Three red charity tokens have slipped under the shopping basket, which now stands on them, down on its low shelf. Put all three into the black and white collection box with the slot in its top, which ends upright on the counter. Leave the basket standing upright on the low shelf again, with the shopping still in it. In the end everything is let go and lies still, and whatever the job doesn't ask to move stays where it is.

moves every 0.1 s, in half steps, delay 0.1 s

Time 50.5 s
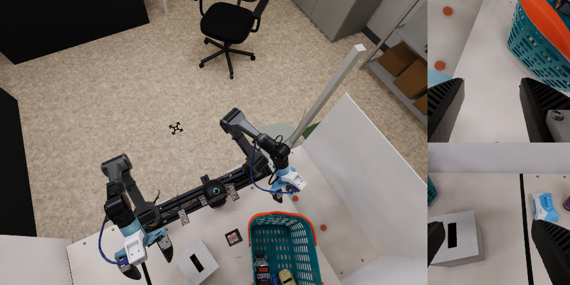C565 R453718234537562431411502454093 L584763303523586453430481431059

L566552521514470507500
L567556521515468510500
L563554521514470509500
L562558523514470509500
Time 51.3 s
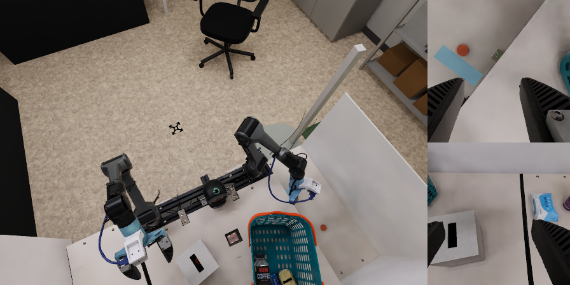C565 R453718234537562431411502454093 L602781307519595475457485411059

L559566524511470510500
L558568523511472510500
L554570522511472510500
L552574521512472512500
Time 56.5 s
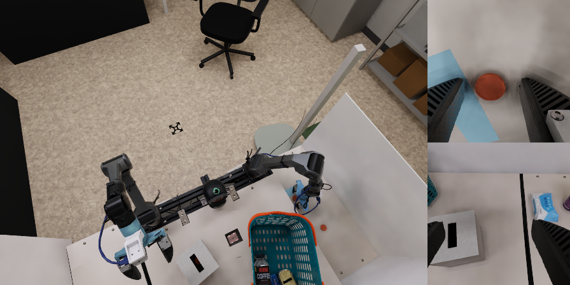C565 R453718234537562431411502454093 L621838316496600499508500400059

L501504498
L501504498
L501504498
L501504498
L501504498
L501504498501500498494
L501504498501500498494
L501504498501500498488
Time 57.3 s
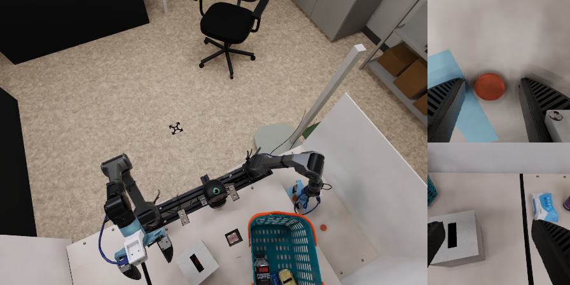C565 R453718234537562431411502454093 L621838315496600499508499400056

L500504500500498500488
L499504502502498501488
L497504505502498501488
L495504506501498503488
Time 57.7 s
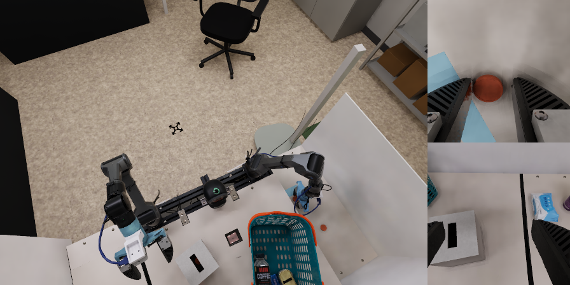C565 R453718234537562431411502454093 L622838314497600499508499400040

L494504508501500503488
L492504507501500503488
L492504507503500504488
L492504507503500504494
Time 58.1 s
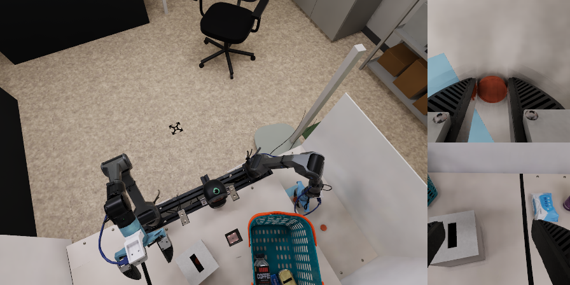C565 R453718234537562431411502454093 L622838314498600498509499400031

L492504507501500503494
L492480507501502503494
L492456507501502503504
L486414506500510500500
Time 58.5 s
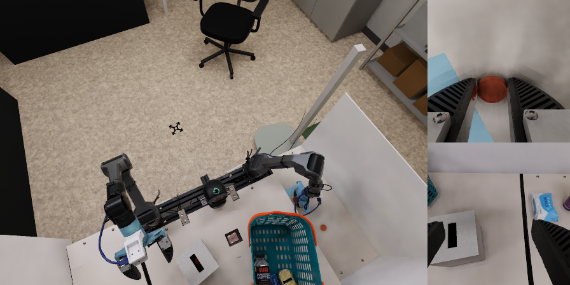C565 R453718234537562431411502454093 L622837314498600498509499400031

L482378500497520496500
L470360497492530494500
L462358495490538493500
L447360490487544489500
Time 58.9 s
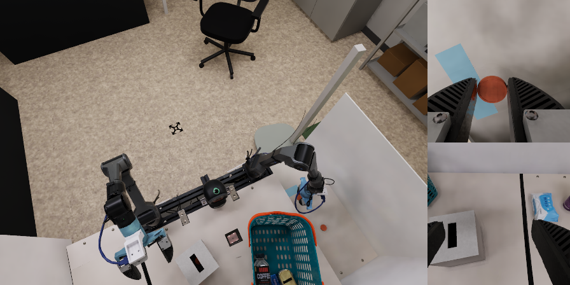C565 R453718234537562431411502454093 L621819314502600495500495400031

L437364488486544489500
L423372481485546490500
L412380475483548490500
L398394468482548491500
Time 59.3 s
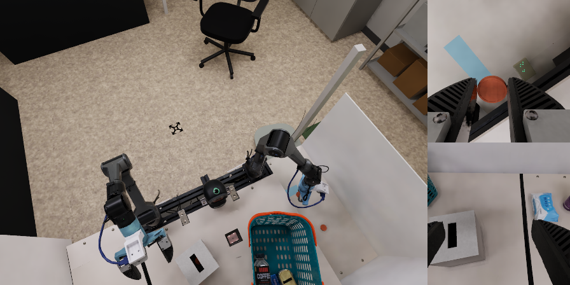C565 R453718234537562431411502454093 L613797312507599487477489403031

L389406467479548492500
L393426468482544496500
L398440471484540497500
L408452474484536497500
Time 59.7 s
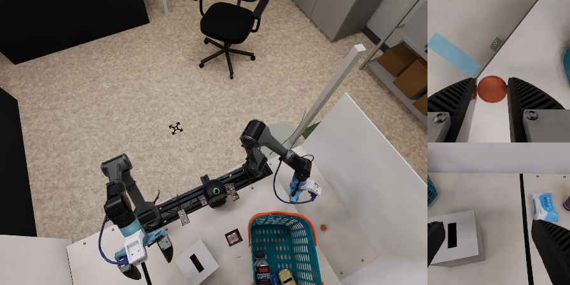C565 R453718234537562431411502454093 L598782307508596475454481413031

L409458476484536497500
L409460476484536497500
L415464479485534499500
L411466482483534498500
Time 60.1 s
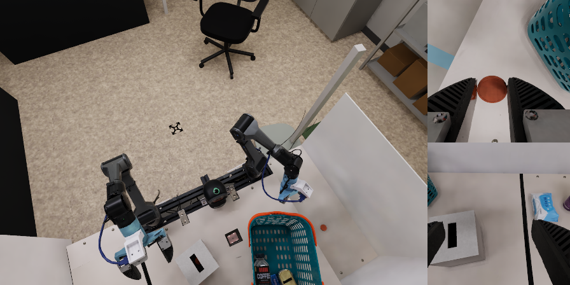C565 R453718234537562431411502454093 L586776303506594465439476425031

L407466482482536500500
L416470486484534501500
L415468488482536500500
L410466488480538499500
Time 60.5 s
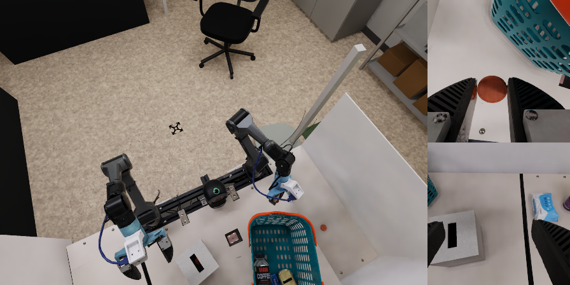C565 R453718234537562431411502454093 L574771299500590457427471438031

L419470492484534501500
L419468494483534503500
L416462495481536502500
L428468497483530503500
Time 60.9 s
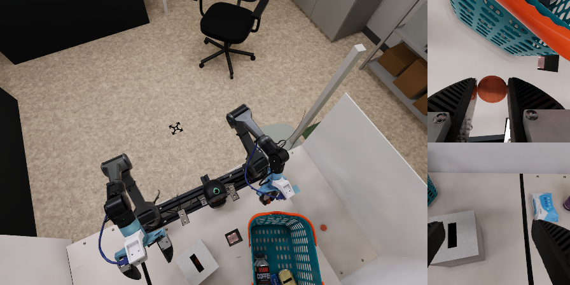C565 R453718234537562431411502454093 L562766297493586449417467456031

L426462498480532504500
L421456498478536505500
L434462499481530502500
L429456499480534504500
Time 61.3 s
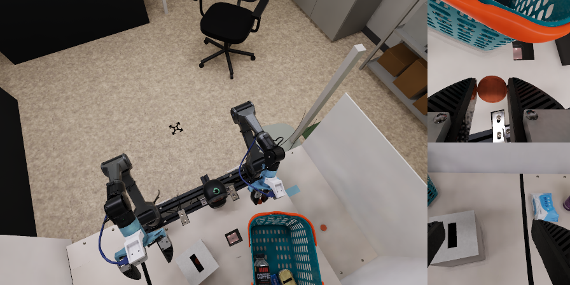C565 R453718234537562431411502454093 L552762296482581443411462474031

L424448497476538504500
L420440490473542505500
L415436488471546506500
L416438482470546503500
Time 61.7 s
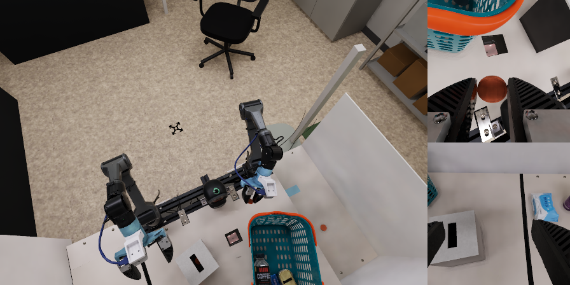C565 R453718234537562431411502454093 L540756295469574441409459496031

L418442476470548503500
L421446466471546504500
L424448459472546502500
L443458470477534502500
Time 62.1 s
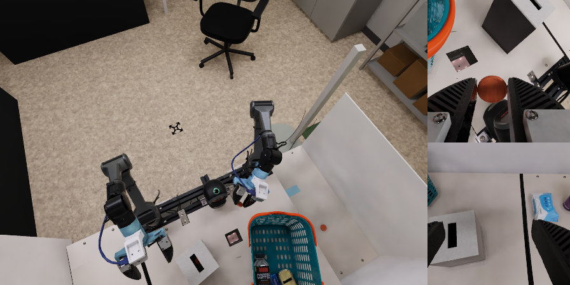C565 R453718234537562431411502454093 L528749290453566442412458524031

L446464465478530500500
L440466458476532499500
L444468460478530500500
L445472453476530499500
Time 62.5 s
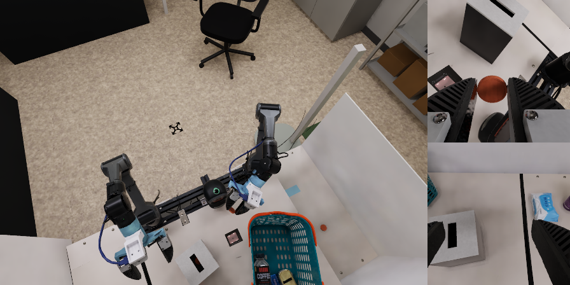C565 R453718234537562431411502454093 L519745283443561445418462542031

L442474445476530499500
L441476443475530497500
L441480438475528497500
L442484436473528496500
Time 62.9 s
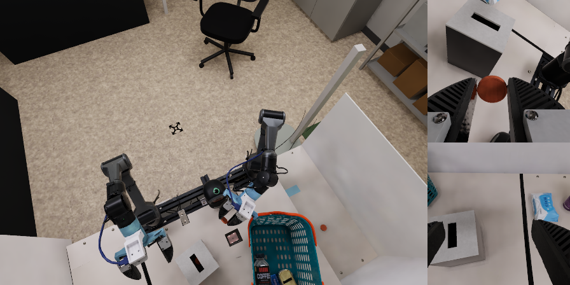C565 R453718234537562431411502454093 L511745273436557448425468557031

L440488436472528498500
L453486455479520499500
L455488456479520499500
L451492450479520499500
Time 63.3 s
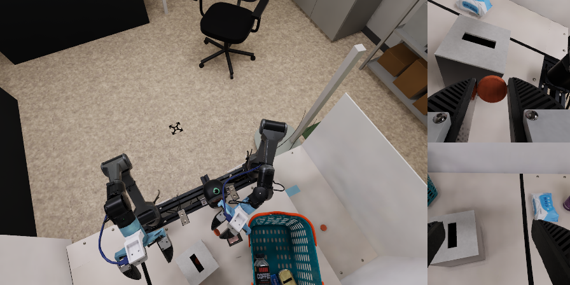C565 R453718234537562431411502454093 L504746262432554451431476569031

L445496438474524499500
L456492457479518501500
L457492455478518500500
L453494451478518500500
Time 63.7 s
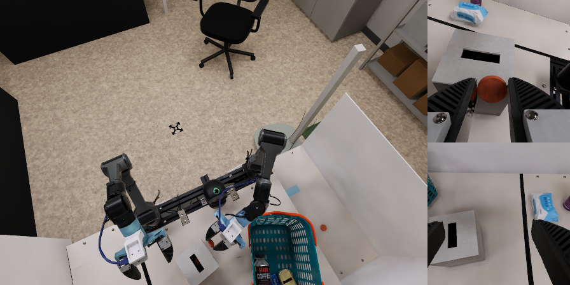C565 R453718234537562431411502454093 L498750252429552452437484576031

L445498443474520499500
L456494459479516501500
L458494467481514502500
L458494471483514503500
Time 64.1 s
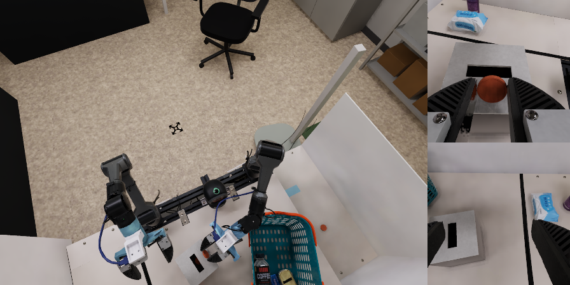C565 R453718234537562431411502454093 L492754243427549453443493581031

L458492473483512503500
L461490479485512504500
L467486486487510505500
L470482492491508505500
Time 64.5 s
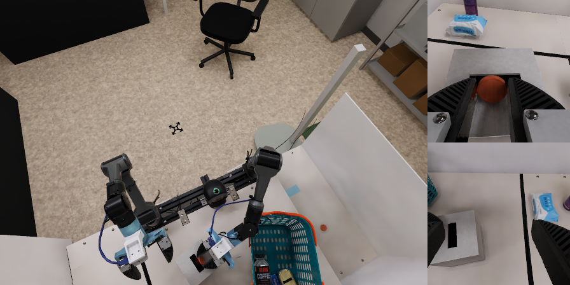C565 R453718234537562431411502454093 L488758237425547453446497584031

L471484500493506505500
L472488502496506505500
L472492502496506505500
L472494502496506503500
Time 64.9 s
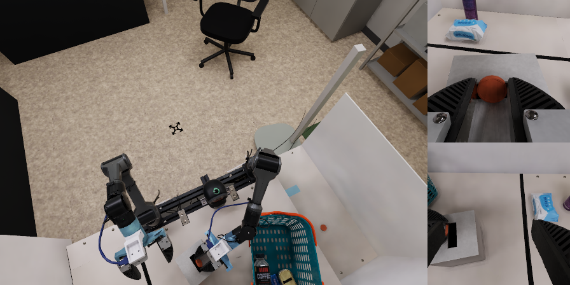C565 R453718234537562431411502454093 L486758235425546453446499584031

L474498503496506503500
L480494506496504503500
L483488507496504503500
L485480508496504505500
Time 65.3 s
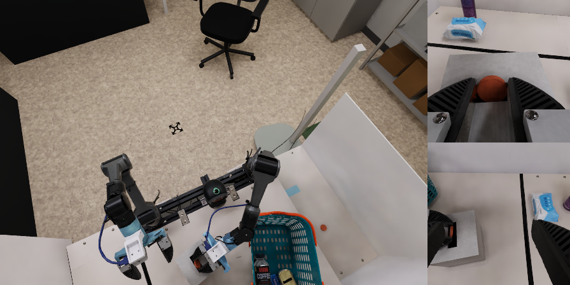C565 R453718234537562431411502454093 L484760234425546453447499585031

L487480509496504505500
L487480509496504505500
L487480509496504505500
L489482510496504503500
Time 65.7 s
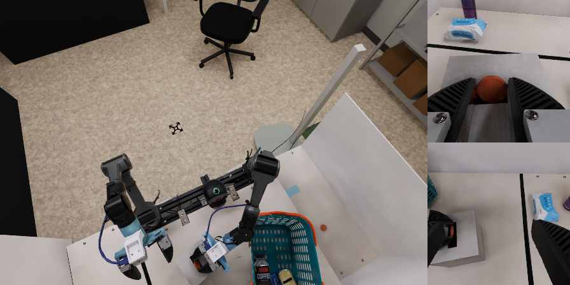C565 R453718234537562431411502454093 L484760234425546453447499585031

L491484509
L495486506
L497488505
L498494504
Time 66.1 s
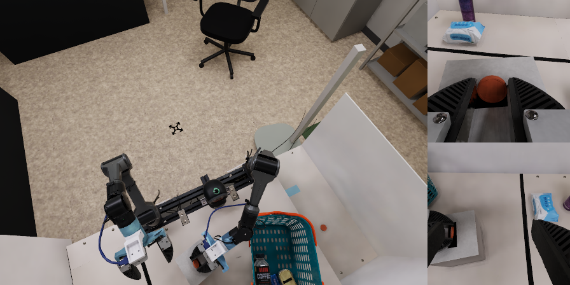C565 R453718234537562431411502454093 L483759235424545453447500585031

L498498504
hold
hold
hold
L500500500500500500517
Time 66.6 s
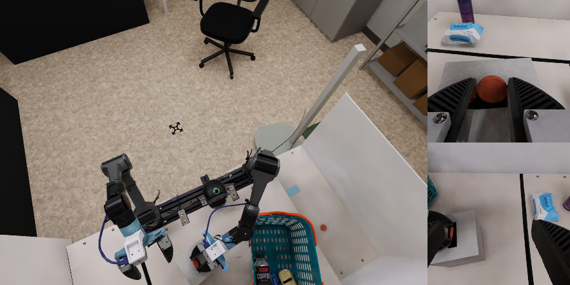C565 R453718234537562431411502454093 L483758235423544454448499585032

L500500500500500500517
L500500500500500500511
hold
hold
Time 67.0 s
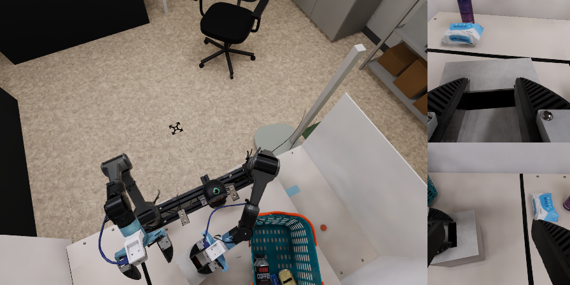C565 R453718234537562431411502454093 L483758235423544454448499585047

hold
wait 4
L516484508
L532470517
L566450516501492498500
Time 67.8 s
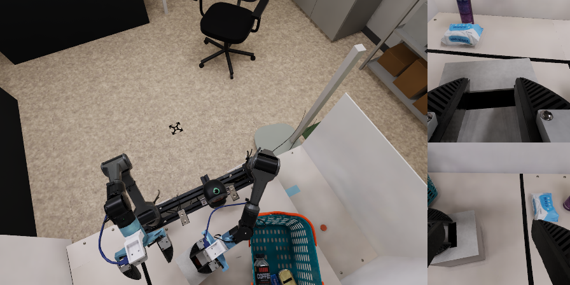C565 R453718234537562431411502454093 L483757236423544454449500586047

L596440508504484497500
L604446501505478498500
L598458499506478496500
L590468497506478496500
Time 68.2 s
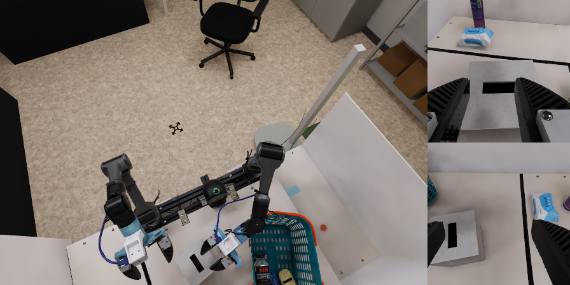C565 R453718234537562431411502454093 L496746238427544448443501582047

L563482497506484496500
L566482496505484498500
L575480496505482498500
L586474497505480498500
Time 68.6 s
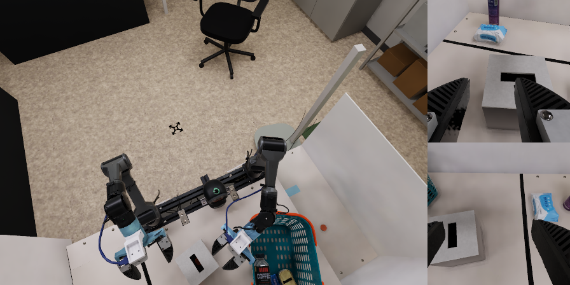C565 R453718234537562431411502454093 L507741238432546443436500577047

L569480495504482497500
L571482494504482497512
L579480493504480497512
L591476495506478496507
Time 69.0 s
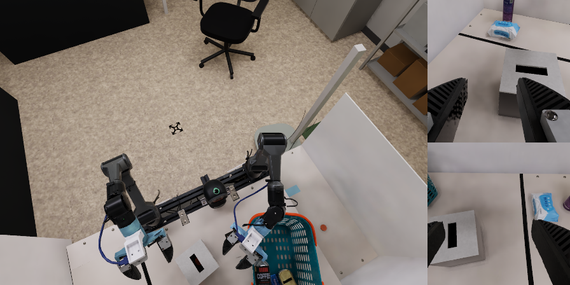C565 R453718234537562431411502454093 L518738239438548439429498571055

L571480494504482497500
L572482497504480497500
L580484496505478498500
L592482498506476496500
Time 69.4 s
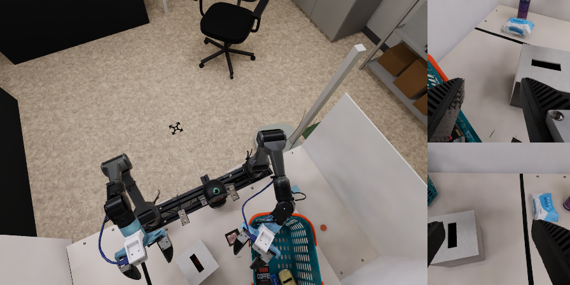C565 R453718234537562431411502454093 L530735239444551434423498564059

L573484495504482497500
L575486496504482497500
L583488498505480498500
L595486501506476496500
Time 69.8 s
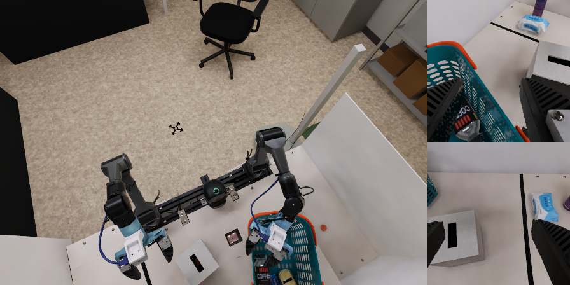C565 R453718234537562431411502454093 L541733239451553431417497556059

L574488498504480497500
L576488499504480497500
L584488501505478498500
L596488504508476497500
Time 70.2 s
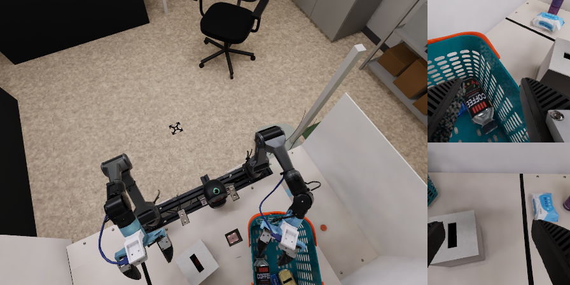C565 R453718234537562431411502454093 L553732240458556428413496548059

L578494500506480496500
L578498500505480498500
L586502501507478499500
L598502503510476498500
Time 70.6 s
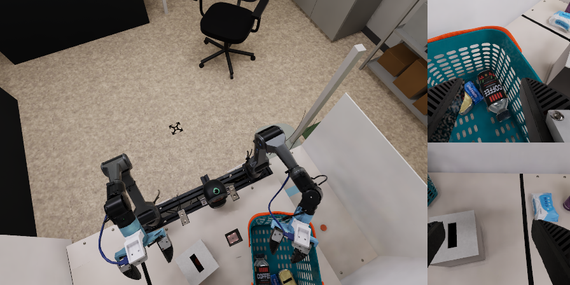C565 R453718234537562431411502454093 L564730242466558426408496540059

L580502501507480499500
L581504503507480499500
L587504504509478500500
L599504508510476498500
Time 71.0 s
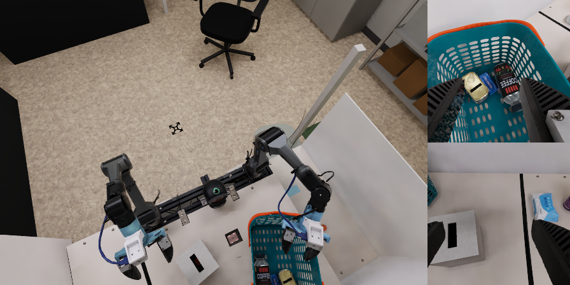C565 R453718234537562431411502454093 L576729243473561425405496531059

L580504505507480499500
L581508506507480499500
L588510507509478500500
L600510508510474498500
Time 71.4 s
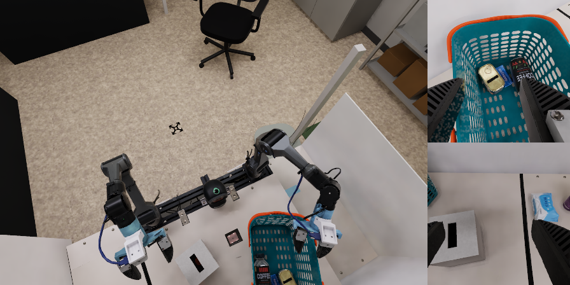C565 R453718234537562431411502454093 L588729244481564426402496522059

L581510508507478499500
L580514510509480500500
L588518511511478501500
L600522513512476499500
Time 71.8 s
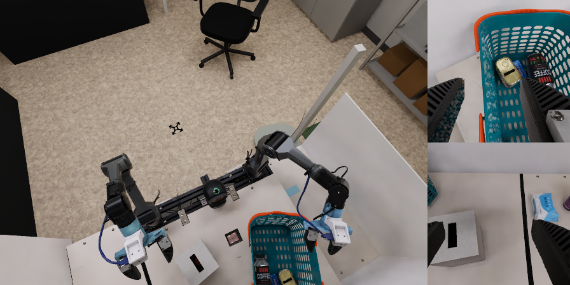C565 R453718234537562431411502454093 L600731246488567427401495512059

L582520510509480500500
L578526513509480500500
L582532515513480500500
L593538518515478501500
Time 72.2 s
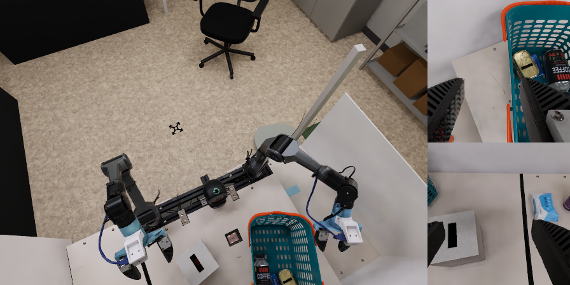C565 R453718234537562431411502454093 L611734248494571430400495503059

L575530514511480501500
L570540516513482502500
L572548517515482501500
L580558519517480502500
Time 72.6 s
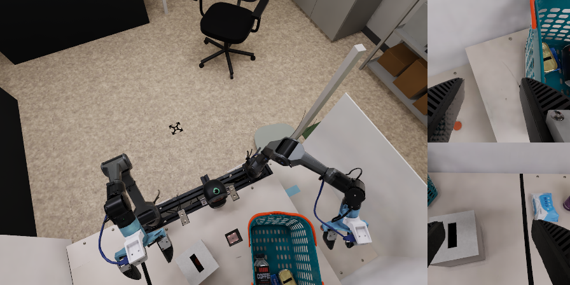C565 R453718234537562431411502454093 L621739250499576435400494494059

L566548519513482500500
L562552519515484501500
L562558519515484501500
L568570520517482502500
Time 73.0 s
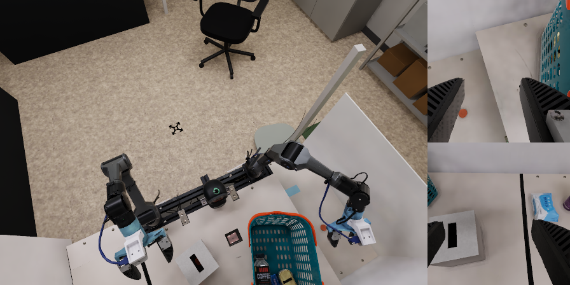C565 R453718234537562431411502454093 L629748253501582442401493488059

L557556516513484500500
L554558517515486501500
L554564517515486501500
L557576521520484501500
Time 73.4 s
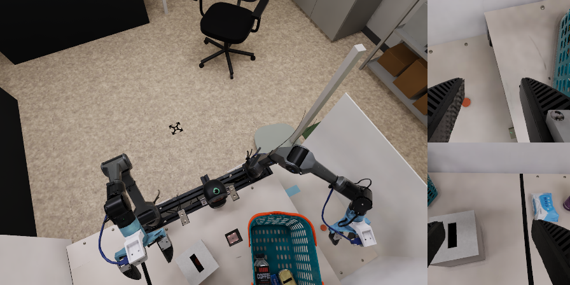C565 R453718234537562431411502454093 L634758256501587450402492482059

L549560517515486501500
L548562516514488498500
L547566518514488498500
L550578520518488500500
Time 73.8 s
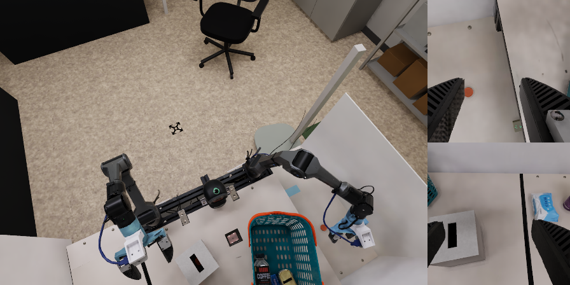C565 R453718234537562431411502454093 L639769258501591459403491478059

L542564518513488500500
L540566519515488501500
L541570520516488499500
L542582523518488500500
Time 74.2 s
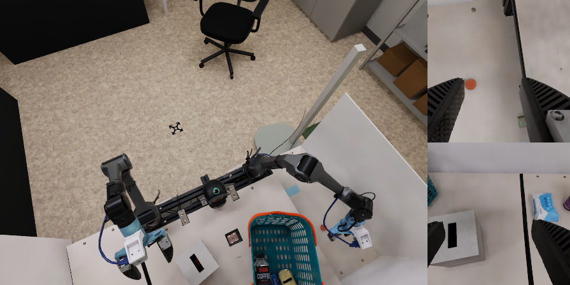C565 R453718234537562431411502454093 L642780261499595468404490474059

L538564518514490498500
L536564517514490498500
L538568518514490498500
L540580519517490497500
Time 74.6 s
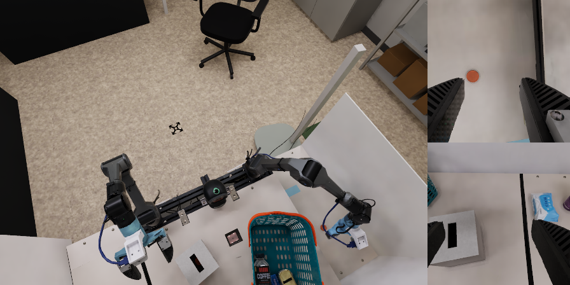C565 R453718234537562431411502454093 L645792264498597477405490470059

L534564516512490497500
L532566517512490497500
L533570518514490498500
L536580522517490497500
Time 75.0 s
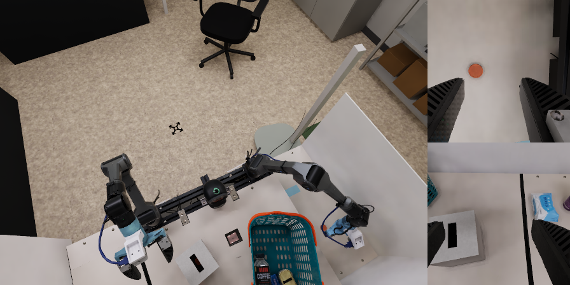C565 R453718234537562431411502454093 L647803267496599485407491466059

L531564519512492497500
L529562518512492497500
L528560516511494496500
L530560517511494496500
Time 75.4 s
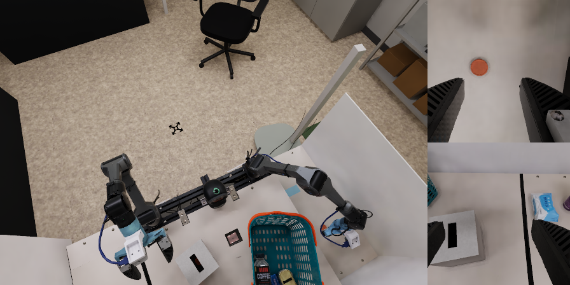C565 R453718234537562431411502454093 L649814270495600493408492462059

L525556517511494496500
L524544514509494495500
L523536511507494495500
L522530509505496494500
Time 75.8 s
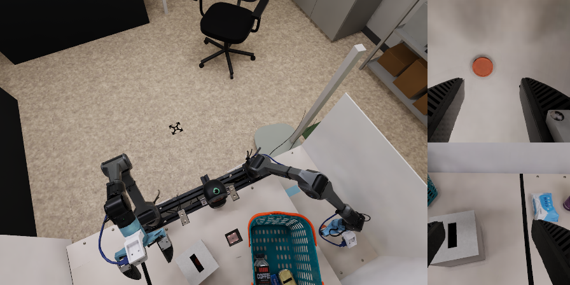C565 R453718234537562431411502454093 L650822273493600499409493460059

L522526506503496495500
L520524505503496495500
L520524505503496495500
L522522506503496495500
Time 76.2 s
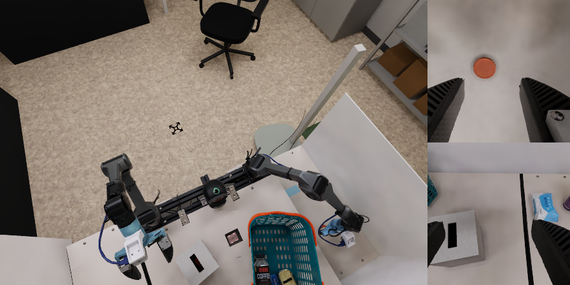C565 R453718234537562431411502454093 L650826274493600501409494459059

L520522505503498495500
L520516505503498495500
L518512504503498495500
L518508504501498494500
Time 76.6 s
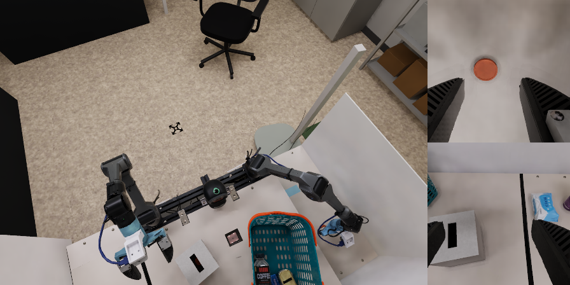C565 R453718234537562431411502454093 L651828274493600502409495459059

L516506503501498494500
L514506502
L514506502
L513506502
